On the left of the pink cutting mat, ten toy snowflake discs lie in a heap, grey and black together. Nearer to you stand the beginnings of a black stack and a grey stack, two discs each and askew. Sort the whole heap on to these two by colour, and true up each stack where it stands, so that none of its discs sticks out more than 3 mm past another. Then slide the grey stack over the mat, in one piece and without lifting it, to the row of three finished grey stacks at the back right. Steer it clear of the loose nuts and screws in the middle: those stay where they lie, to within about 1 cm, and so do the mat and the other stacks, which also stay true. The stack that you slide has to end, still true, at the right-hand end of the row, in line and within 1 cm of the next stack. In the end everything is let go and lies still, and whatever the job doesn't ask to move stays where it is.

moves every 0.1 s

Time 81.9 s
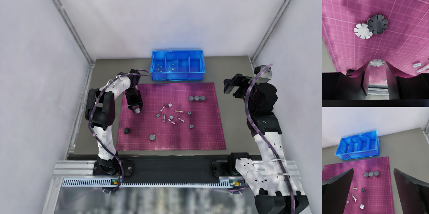C561 R573659368494518598596528501085 L453731370501600498598499520030

L506484466502535501500
L503488473502530501500
L500488489503519500500
L499487499504511500500
L499486506505505499500
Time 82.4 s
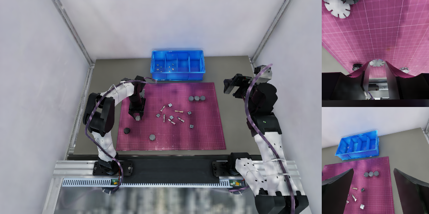C561 R573659368494518598596528501085 L455731360500600495600500491030

L499486506505503500500
L499486505504501500500
L500486504504501500500
L500487504504500499500
L500490503
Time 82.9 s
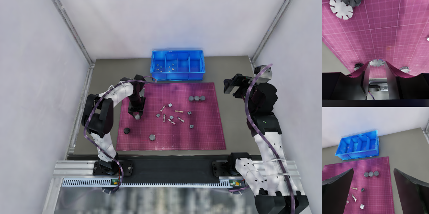C561 R573659368494518598596528501085 L455728361500600499599500490030

L500494502
hold
hold
hold
hold
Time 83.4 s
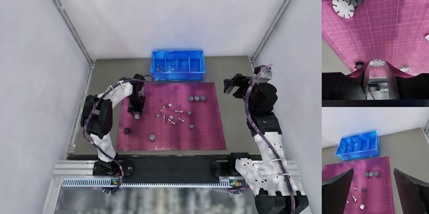C561 R573659368494518598596528501085 L455727361500600500599500490030

hold
L500502500
L500502500
L500502500
L500502500
L500502500
L507502490498499501500
L514502480497499501500
L523502467495498501500
L528503456493497501500
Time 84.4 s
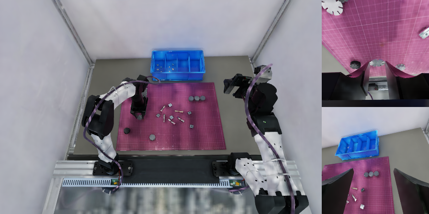C561 R573659368494518598596528501085 L460728358500600499599500488030

L530504447492494501500
L531503444493492500500
L530504447494492500500
L529507450494491499500
L523512460494492499500
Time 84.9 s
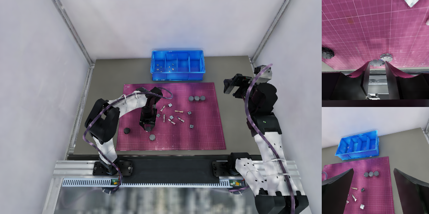C561 R573659368494518598596528501085 L471730340497600491599502490030

L518516467495492499500
L512516478497493498500
L509518486498494498500
L505514491498495498500
L504511493498497499500
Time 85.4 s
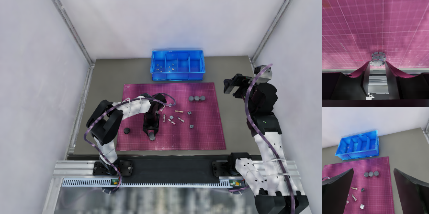C561 R573659368494518598596528501085 L475734335498599489600502495030

L502509493498498499500
L501508491497498500500
L500507491497499500500
L500507491497499500500
L499506491
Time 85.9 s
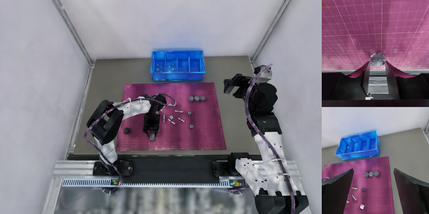C561 R573659368494518598596528501085 L475735334498599488600501496030

L500504494
L500502498
hold
hold
hold
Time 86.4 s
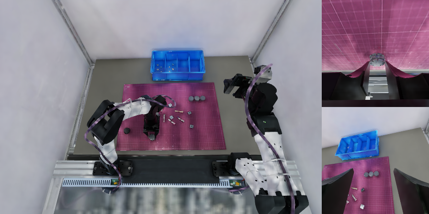C561 R573659368494518598596528501085 L475736333499599487600501497030

hold
L499500500500500501514
L500500500500500501509
L499495500500500500507
L500490500
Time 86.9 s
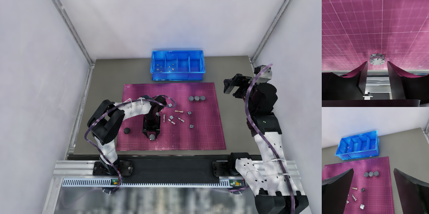C561 R573659368494518598596528501085 L475736333499599487600501497039

L500484500
L501479502
L497473514502500500500
L493469526503499500500
L483470545505499501500
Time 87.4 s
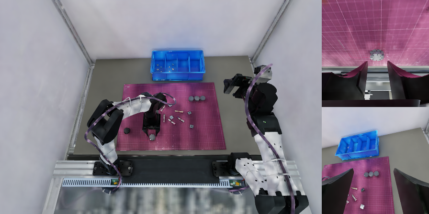C561 R573659368494518598596528501085 L475731336499599487600501498039

L473475556505499502500
L465483564505500505500
L462491565504501507500
L461495565504502508500
L461496565504503508500
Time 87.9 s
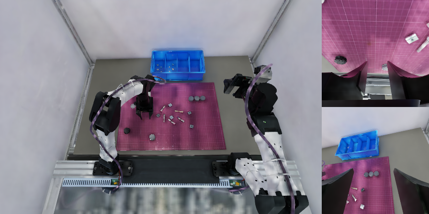C561 R573659368494518598596528501085 L465728361497600493600503504039

L461497565505503507500
L461498565505503507500
L463501558504503507500
L466504553504503507500
L473507537502503506500
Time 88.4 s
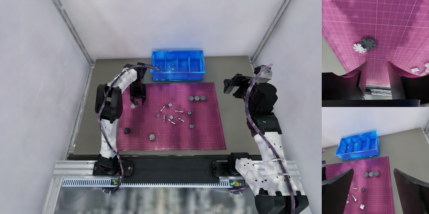C561 R573659368494518598596528501085 L454731385493600498600508506039

L479508526502503505500
L486503514501502504500
L490497509502502503500
L492493508502502503500
L492492507503502503500
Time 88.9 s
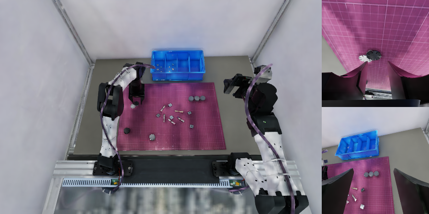C561 R573659368494518598596528501085 L451734388491600497599510505039

L492492507502501503500
L492492506502501502500
L494493505
L495496503
L496498501
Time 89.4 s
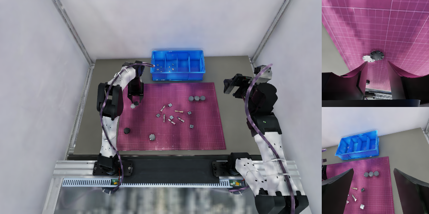C561 R573659368494518598596528501085 L449733389489599499599511504039

L499498501
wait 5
L501504500500498500500
L500507500500497499500
L500509500500496499500
L500512499500497500500
L500515499500497500500
L501517498
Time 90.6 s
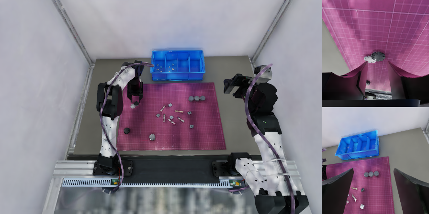C561 R573659368494518598596528501085 L449733390489599500599511505039

L500517497
L500516497
L500516497
L500515497
L500514497
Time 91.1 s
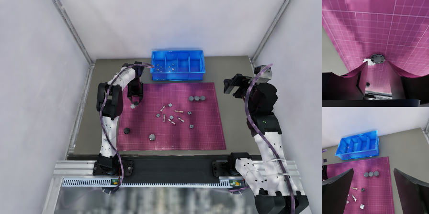C561 R573659368494518598596528501085 L449735390489599500599511505039

L500513496
L500513496
L500513496
L500512496
L500511496
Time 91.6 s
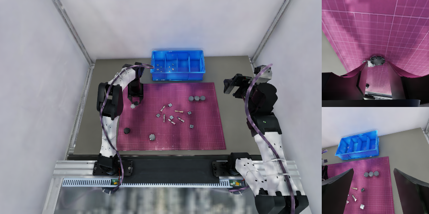C561 R573659368494518598596528501085 L449737389489599499599511506039

L500507498
L501503500
L501501500
hold
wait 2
L501501500500500499485
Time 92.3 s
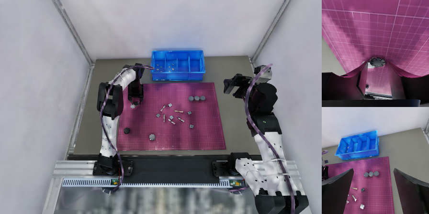C561 R573659368494518598596528501085 L449738389488599499599512506037

L501501500500500499485
L500501500500500500489
L500501500500500500495
L500501500500500500495
L500501500500500500495
L500497500500500500505
L500494500
L501486500
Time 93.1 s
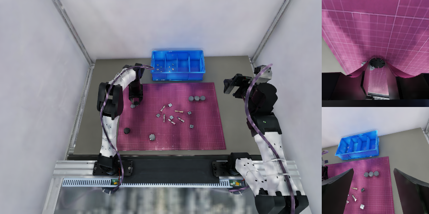C561 R573659368494518598596528501085 L449738389489599499599511506029

L501479500
L499471492500503500500
L497463486500505500500
L492463469501511500500
L487462454502516499500
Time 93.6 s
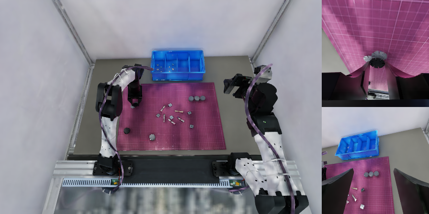C561 R573659368494518598596528501085 L447735382488599495599513503029

L485466449503519499500
L487472458506521498500
L492481473507519498500
L495488479506518498500
L499489492506513499500
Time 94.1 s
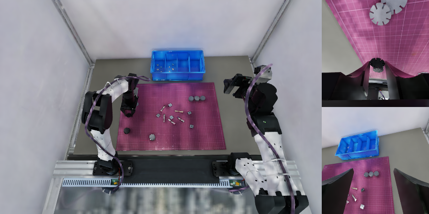C561 R573659368494518598596528501085 L441730364488599496598511486030

L502489500506510499500
L504487506506507499500
L504487506505505499500
L503487504504504499500
L503486504504504499500
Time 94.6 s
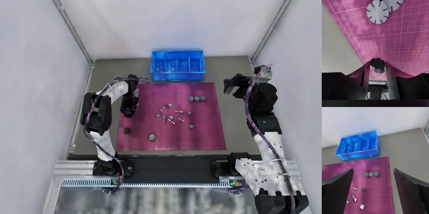C561 R573659368494518598596528501085 L441730364489599498598511482030

L503487503504504499500
L502490503503503500500
L501495501
hold
hold
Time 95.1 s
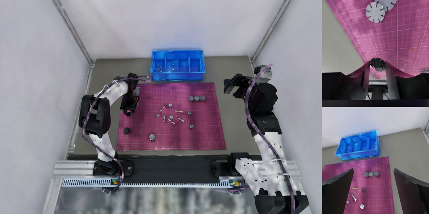C561 R573659368494518598596528501085 L442727365489599503597511479030

hold
L497501490500489500500
L495502480501479500500
L492503468503467500500
L490504460505458500500
L491506462508455500500
